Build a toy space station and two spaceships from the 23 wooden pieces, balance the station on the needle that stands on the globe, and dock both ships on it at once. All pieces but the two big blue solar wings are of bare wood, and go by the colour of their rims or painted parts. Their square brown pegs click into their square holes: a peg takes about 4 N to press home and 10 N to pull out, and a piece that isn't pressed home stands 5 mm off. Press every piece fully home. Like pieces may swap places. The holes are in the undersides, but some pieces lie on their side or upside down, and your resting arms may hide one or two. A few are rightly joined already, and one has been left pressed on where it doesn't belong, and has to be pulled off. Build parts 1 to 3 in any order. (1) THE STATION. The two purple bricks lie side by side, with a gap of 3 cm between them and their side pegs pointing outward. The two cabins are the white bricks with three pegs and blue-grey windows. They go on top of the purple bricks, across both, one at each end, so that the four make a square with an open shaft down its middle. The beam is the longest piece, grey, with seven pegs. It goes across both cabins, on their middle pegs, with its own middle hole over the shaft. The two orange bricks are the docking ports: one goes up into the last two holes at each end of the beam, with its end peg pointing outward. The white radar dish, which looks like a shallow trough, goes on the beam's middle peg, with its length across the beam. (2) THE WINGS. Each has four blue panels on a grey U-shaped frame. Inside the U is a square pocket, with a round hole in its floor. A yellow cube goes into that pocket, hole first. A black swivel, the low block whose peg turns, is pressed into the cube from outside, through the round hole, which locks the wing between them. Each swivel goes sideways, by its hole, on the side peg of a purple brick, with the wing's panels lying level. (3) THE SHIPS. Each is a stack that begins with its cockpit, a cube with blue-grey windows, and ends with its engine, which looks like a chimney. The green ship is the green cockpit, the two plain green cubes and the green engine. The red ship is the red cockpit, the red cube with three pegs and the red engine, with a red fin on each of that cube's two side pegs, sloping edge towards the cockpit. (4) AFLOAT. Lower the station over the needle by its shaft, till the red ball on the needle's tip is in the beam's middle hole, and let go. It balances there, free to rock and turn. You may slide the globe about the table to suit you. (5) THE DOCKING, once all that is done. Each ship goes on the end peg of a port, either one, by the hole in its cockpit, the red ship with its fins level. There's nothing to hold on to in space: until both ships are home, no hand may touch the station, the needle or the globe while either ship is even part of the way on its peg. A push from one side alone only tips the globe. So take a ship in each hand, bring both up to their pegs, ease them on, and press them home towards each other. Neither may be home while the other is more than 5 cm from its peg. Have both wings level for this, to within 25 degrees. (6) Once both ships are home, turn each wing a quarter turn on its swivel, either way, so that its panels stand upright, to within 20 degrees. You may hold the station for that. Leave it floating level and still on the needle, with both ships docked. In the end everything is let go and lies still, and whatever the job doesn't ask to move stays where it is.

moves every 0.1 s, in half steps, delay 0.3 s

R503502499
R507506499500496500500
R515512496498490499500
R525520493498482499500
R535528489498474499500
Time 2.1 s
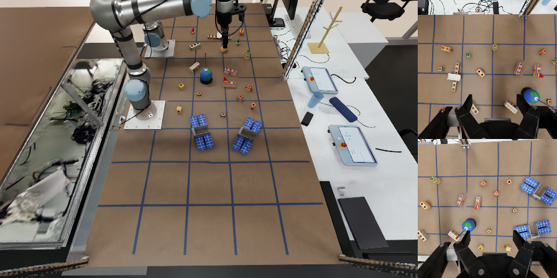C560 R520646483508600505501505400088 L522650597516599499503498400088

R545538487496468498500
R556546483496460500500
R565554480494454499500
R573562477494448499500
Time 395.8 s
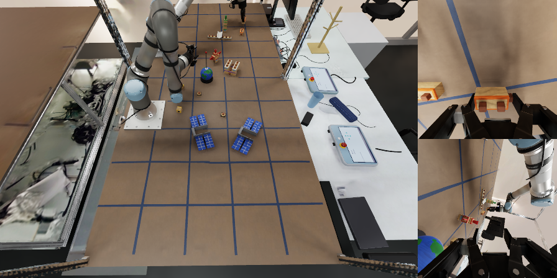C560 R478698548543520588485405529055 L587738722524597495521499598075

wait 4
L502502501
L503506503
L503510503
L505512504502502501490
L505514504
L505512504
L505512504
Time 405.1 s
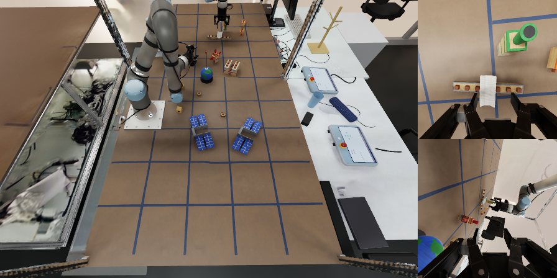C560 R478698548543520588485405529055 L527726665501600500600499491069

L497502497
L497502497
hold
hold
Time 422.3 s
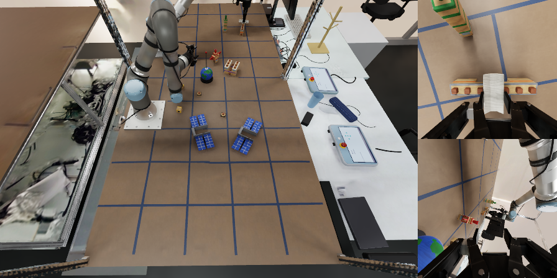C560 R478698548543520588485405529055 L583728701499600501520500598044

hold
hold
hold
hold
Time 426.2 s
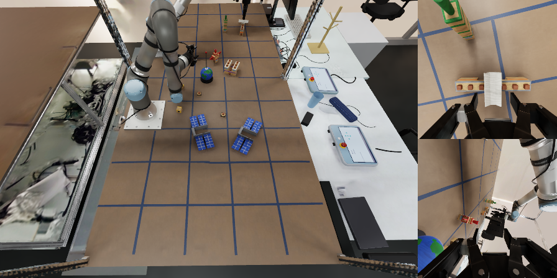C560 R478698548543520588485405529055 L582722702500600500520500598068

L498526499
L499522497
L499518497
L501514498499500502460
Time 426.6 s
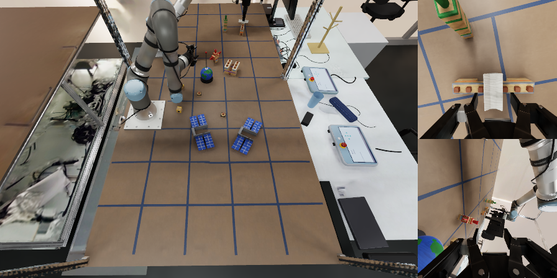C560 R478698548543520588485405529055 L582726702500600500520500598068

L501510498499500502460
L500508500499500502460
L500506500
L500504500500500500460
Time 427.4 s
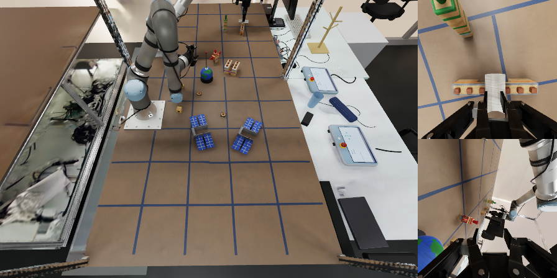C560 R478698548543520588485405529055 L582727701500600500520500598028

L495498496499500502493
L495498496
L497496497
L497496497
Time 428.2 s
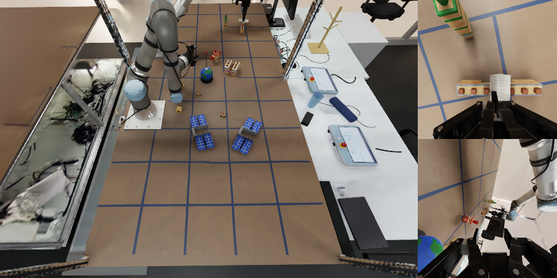C560 R478698548543520588485405529055 L582727701500600499520501598000

L503458499
L502418501
L502422501
L500438500
L500462500
L500482500
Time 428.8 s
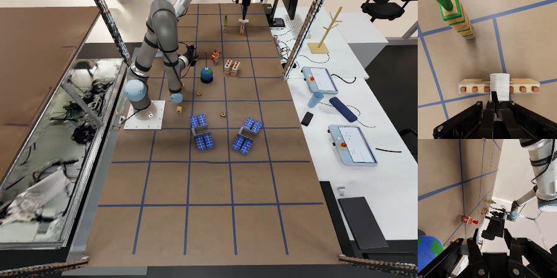C560 R478698548543520588485405529055 L582723701499600499520501598000

L500492500
hold
hold
hold
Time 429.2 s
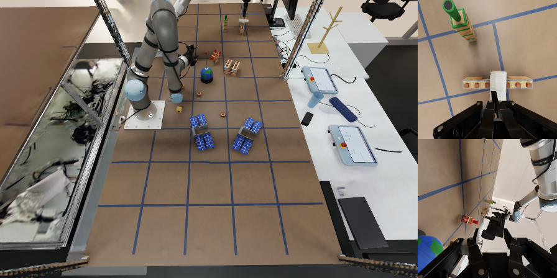C560 R478698548543520588485405529055 L582717701500600499520501598000

hold
L500502500500500500540
L500502500500500500540
L500502500500500500540
L500502500500500500540
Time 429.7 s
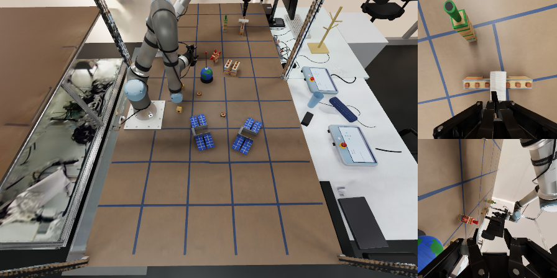C560 R478698548543520588485405529055 L582717701500600499520501598000

L500502500500500500540
L500502500500500500534
L500502500500500500520
L500502500500500500520
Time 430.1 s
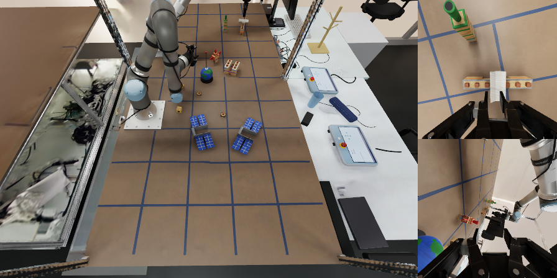C560 R478698548543520588485405529055 L582717701500600500520501598033

L500500500500500500512
hold
hold
hold
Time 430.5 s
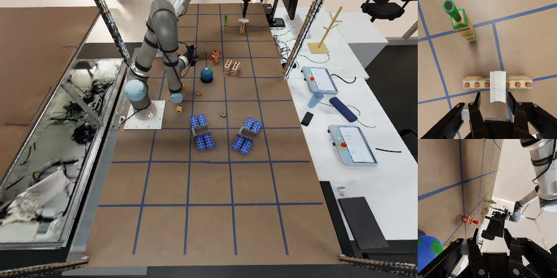C560 R478698548543520588485405529055 L582717701500600500520500598059

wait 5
L500480500
L500460500
L500460500
L500466500
L500478500
L500486500
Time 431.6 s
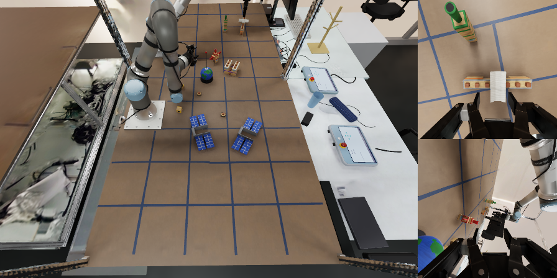C560 R478698548543520588485405529055 L582716701499600499520501598060

L502492501
L502494501
L502496501
hold
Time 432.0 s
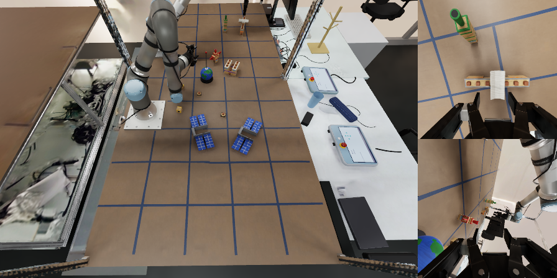C560 R478698548543520588485405529055 L581713701499600499520501598060

hold
hold
hold
hold
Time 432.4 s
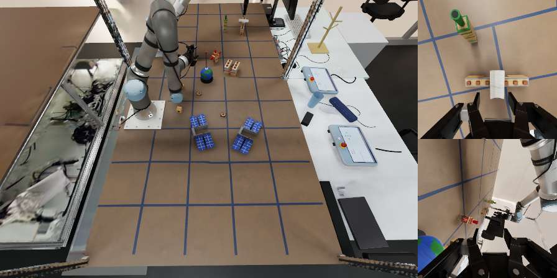C560 R478698548543520588485405529055 L582712701500600500520500598060

L501516507
L505546519
L506562527
L504560526
L501548518
L500532511
L499520506
L498514504
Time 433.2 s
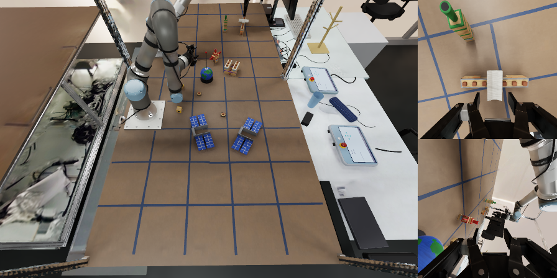C560 R478698548543520588485405529055 L583716703500600500520500598060

L497512503
L497508501
L499506502
hold
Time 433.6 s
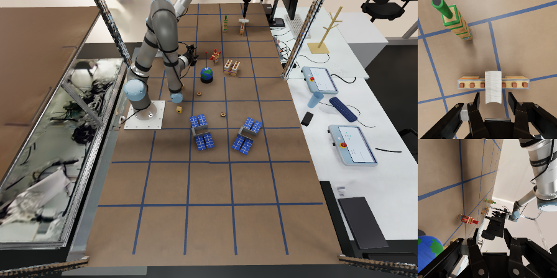C560 R478698548543520588485405529055 L583719704500600500520500598060

hold
hold
hold
L501496498
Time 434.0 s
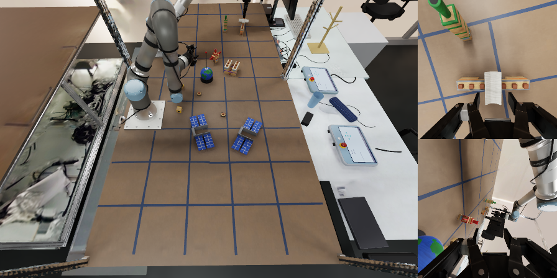C560 R478698548543520588485405529055 L583720704500600500520500598060

L501496498
L501496498
hold
hold
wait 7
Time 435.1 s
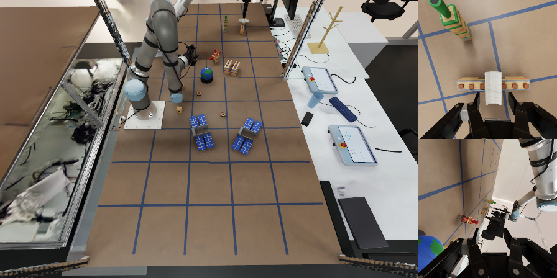C560 R478698548543520588485405529055 L583720704500600500520500598060

hold
L499508502500500500510
L499516502500500500510
L499526502500500500510
L499534502500500500510
L500540500
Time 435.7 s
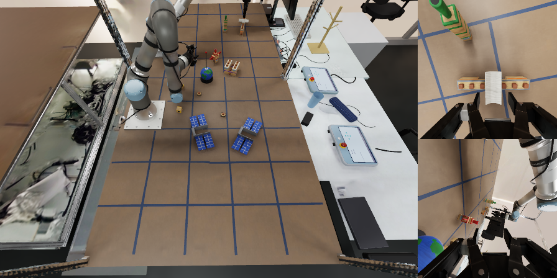C560 R478698548543520588485405529055 L583720704500600500520500598060

L498544499
L498542499
L498538499
L497534501
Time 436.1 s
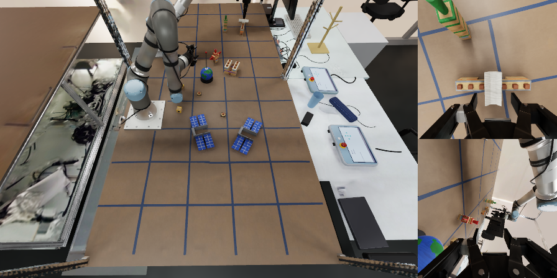C560 R478698548543520588485405529055 L583722704500600500520500598070

L497528501
L497524501
L498518499
L498514499499500502460
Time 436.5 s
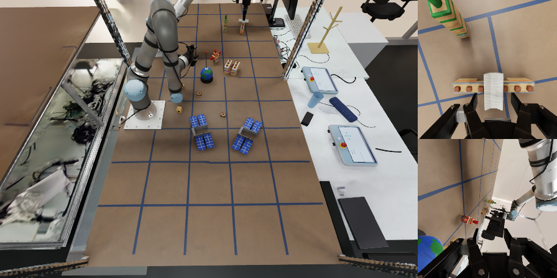C560 R478698548543520588485405529055 L583726704500600500520500598070

L498512499499500502460
L498510499499500502460
L497508501
L499504502500500500460
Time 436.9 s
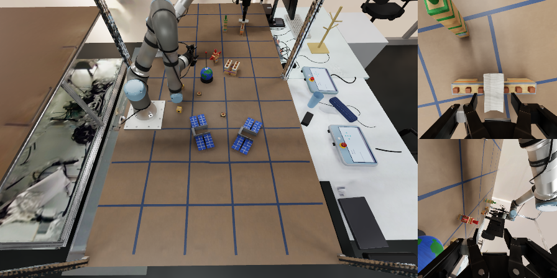C560 R478698548543520588485405529055 L583727704500600500520500598070

L499502502500500500460
L500504500500500500460
L500504500500500500460
L500504500500500500460
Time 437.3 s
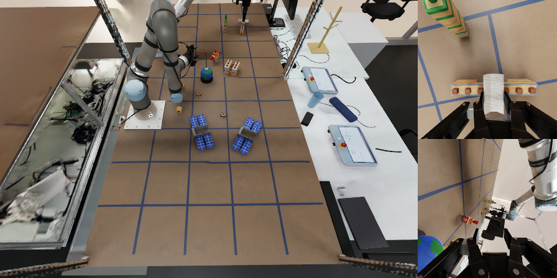C560 R478698548543520588485405529055 L583728704500600500520500598043

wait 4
L498464499
L498424499
L498424499
L501430503501500498464
L501452503501500498471
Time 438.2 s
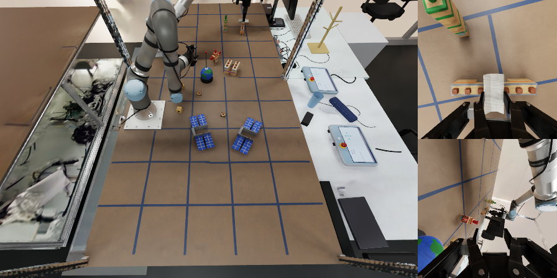C560 R478698548543520588485405529055 L583728704500600500520500598039

L501472503501500498481
L500500500
L500500500
hold
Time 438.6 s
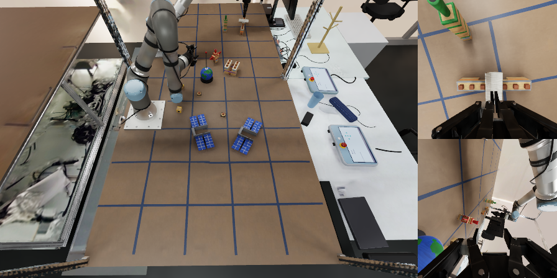C560 R478698548543520588485405529055 L583720704500600499520501598003

hold
hold
hold
L500498500499500502540
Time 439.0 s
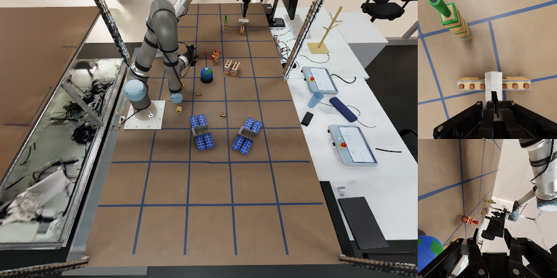C560 R478698548543520588485405529055 L583720704500600500520500598000

L500498500499500502540
L500498500499500502540
L500500500500500500540
L500504500500500500540
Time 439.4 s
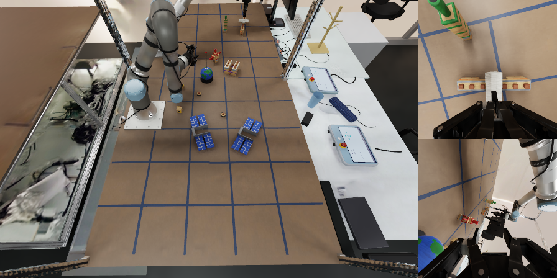C560 R478698548543520588485405529055 L583720704500600500520500598000

L500506500500500500534
L500506500500500500520
L500506500500500500520
L500504500500500500512
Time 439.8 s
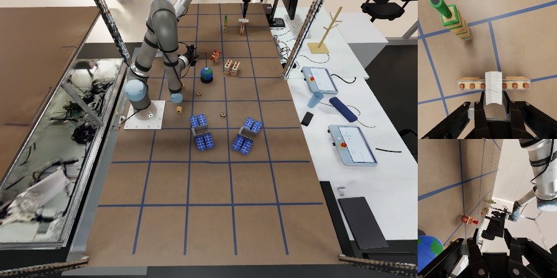C560 R478698548543520588485405529055 L583719704500600500520500598040

hold
hold
hold
hold
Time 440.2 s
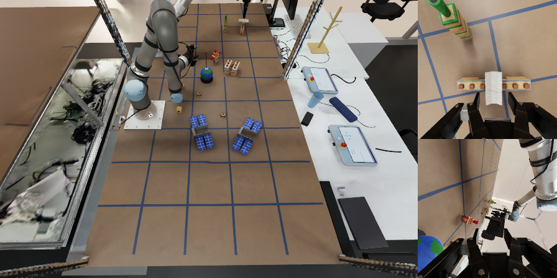C560 R478698548543520588485405529055 L583720704500600500520500598060

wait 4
L500478500
L500458500
L500458500
L500462500
L500474500
L500484500
L502488501
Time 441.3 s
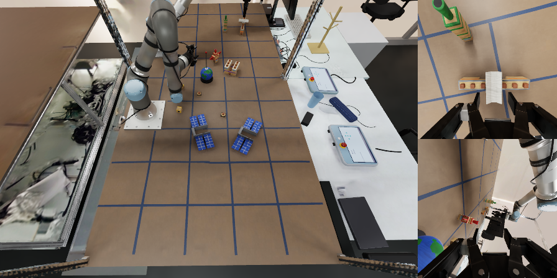C560 R478698548543520588485405529055 L582718704499600499520501598060

L502492501
L502492501
L502496501
hold
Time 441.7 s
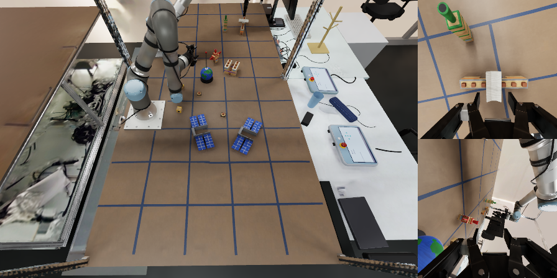C560 R478698548543520588485405529055 L582716704500600499520501598060

hold
hold
hold
L500512500
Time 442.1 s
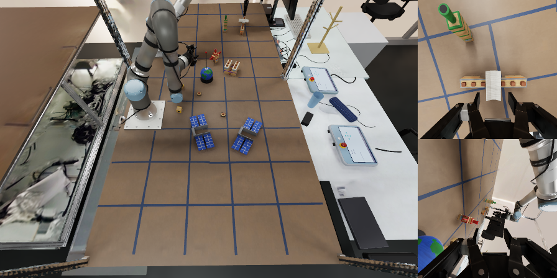C560 R478698548543520588485405529055 L583715704500600500520500598060

L501528503
L501538503
L499538502
L497532501
L497522501
L497514501
L497512501
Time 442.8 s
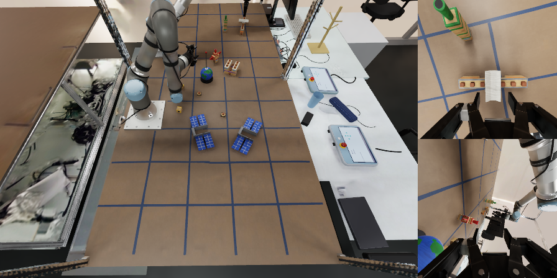C560 R478698548543520588485405529055 L583717704500600500520500598060

L497510501
L498508499
L498506499
hold
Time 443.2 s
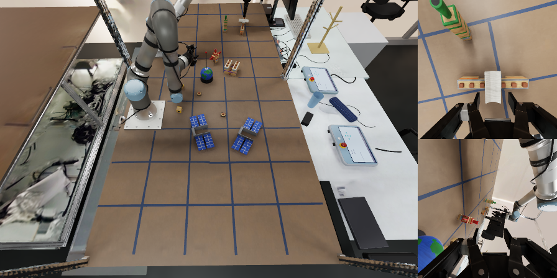C560 R478698548543520588485405529055 L583719704500600500520500598060

hold
hold
hold
hold
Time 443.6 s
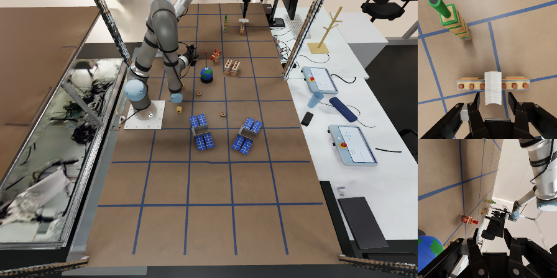C560 R478698548543520588485405529055 L583720704500600500520500598060

L502506501500500500510
L502512501500500500510
L502522501500500500510
L502530501500500500510
L500534500
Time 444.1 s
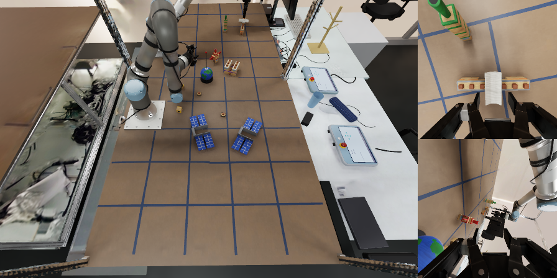C560 R478698548543520588485405529055 L583720704500600500520500598060

L500536500
L500534500
L500532500
L500526500
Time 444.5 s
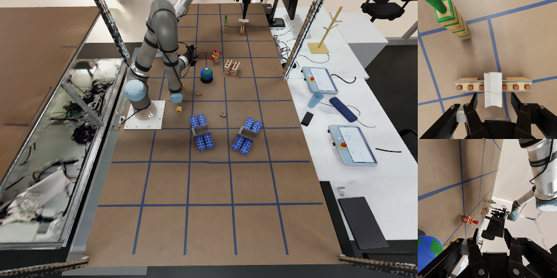C560 R478698548543520588485405529055 L583723704500600500520500598070

L500520500
L500514500
L500510500
L500508500500500500460
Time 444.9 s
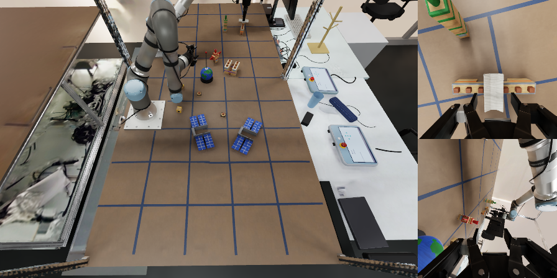C560 R478698548543520588485405529055 L583727704500600500520500598070

L500504500500500500460
L500502500500500500460
hold
L500500500500500500460
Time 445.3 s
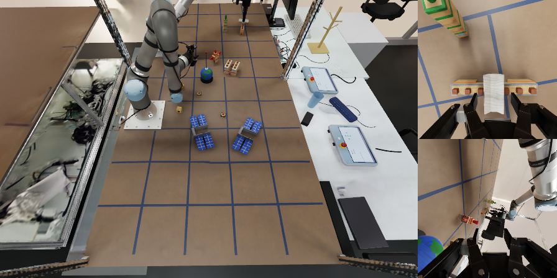C560 R478698548543520588485405529055 L583728704500600500520500598070

L500500500500500500460
L498498499500500500460
L498498499500500500460
hold
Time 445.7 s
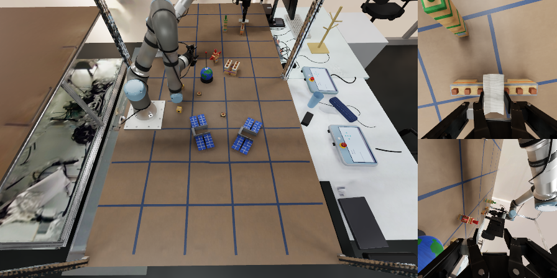C560 R478698548543520588485405529055 L583728704500600500520500598043

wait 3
L498458499
L498418499
L500420500
L504428502
L502452501
L502470501
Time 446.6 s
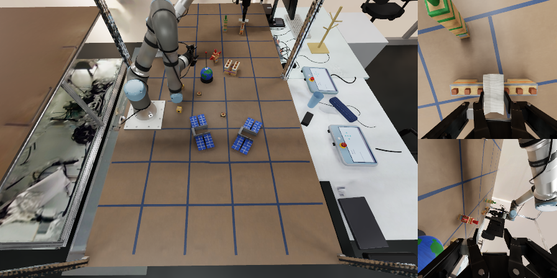C560 R478698548543520588485405529055 L582726704499600499520501598043

L502480501
L502486501
L502492501
hold
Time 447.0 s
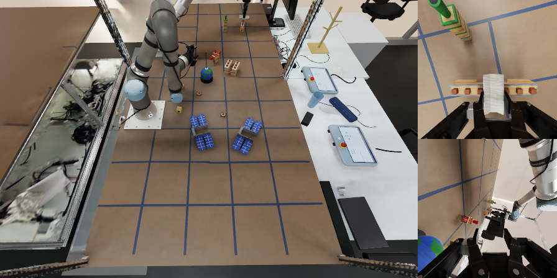C560 R478698548543520588485405529055 L583720704499600499520501598043

hold
L500504500
L500504500
L500504500
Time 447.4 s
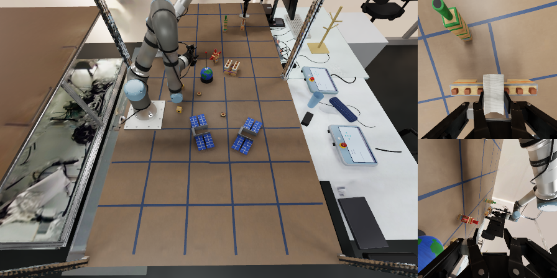C560 R478698548543520588485405529055 L583718704500600500520500598043

L500504500
L498504499
L498504499
L498504499
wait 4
L504498482500504500490
L514490432500518500490
L526478356500542500490
L534462266500568500490
L529464294500560500490
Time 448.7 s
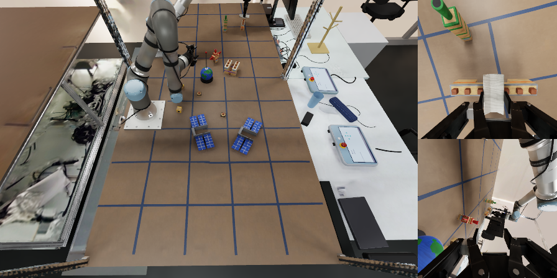C560 R478698548543520588485405529055 L583718704500600500520501598043

L521456228500580500490
L511466289501562498490
L499456218501584498490
L494464279501566498490
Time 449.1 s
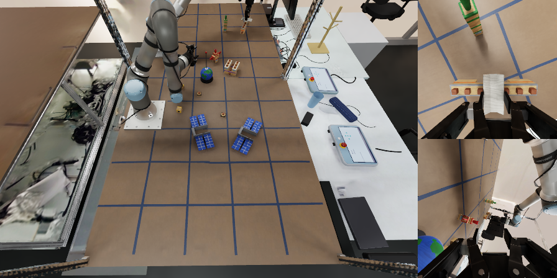C560 R478698548543520588485405529055 L586716683499600499541501591043

L471454206500590500490
L474464270500570500490
L443456200500592500490
L450466269501572498490
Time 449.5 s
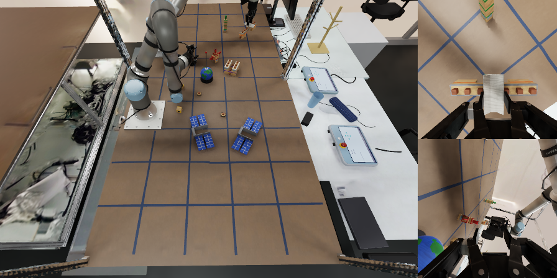C560 R478698548543520588485405529055 L587711653499600500566501575043

L417458209501594498490
L431466278501572498490
L396462228500592500490
L416470293500570500490
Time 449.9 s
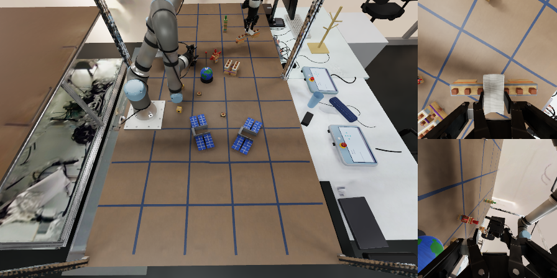C560 R478698548543520588485405529055 L582707621499600500588501548043

L381466256500586500490
L406474320500564500490
L378472294498576499490
L365472295498580499490
